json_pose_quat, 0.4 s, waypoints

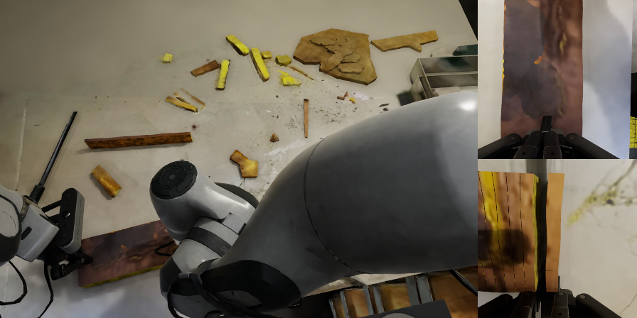R 258 69 24, -19 -3 -98, 11 -99 1, 17. L 306 334 58, -23 -22 -95, -97 -7 25, 0. Camera 147 21 772, 43 -8 -90, -19 -98 0
{"right": {"position": [0.258, 0.069, 0.024], "rotation": [0.011, 0.994, 0.055, -0.096], "gripper": 0.017}, "left": {"position": [0.306, 0.334, 0.058], "rotation": [0.161, 0.730, -0.664, -0.012], "gripper": 0.000}}

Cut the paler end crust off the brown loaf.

{"right": {"position": [0.252, 0.037, 0.026], "rotation": [0.005, 0.993, 0.051, -0.102], "gripper": 0.000}, "left": {"position": [0.317, 0.335, 0.050], "rotation": [0.160, 0.729, -0.665, -0.011]}}
